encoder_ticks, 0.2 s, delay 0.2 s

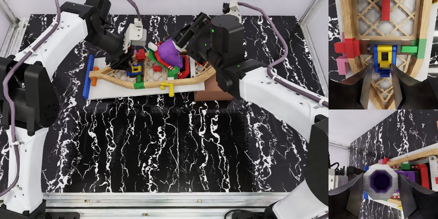R joints 23 101 68 13 1 50, 474 -72 199, 87 35 -34, 0 -70 -71, 53. L joints -15 139 126 -62 42 69, 479 90 80, 2 -69 -73, -100 0 -2, 29. Camera -10 -11 724, 45 -1 -89, 0 -100 1
2311,3194,2822,2195,2056,2616,53,1873,3630,3480,1342,2521,2838,29

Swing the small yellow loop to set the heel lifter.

2311,3194,2822,2196,2056,2616,40,1869,3629,3464,1347,2530,2832,30
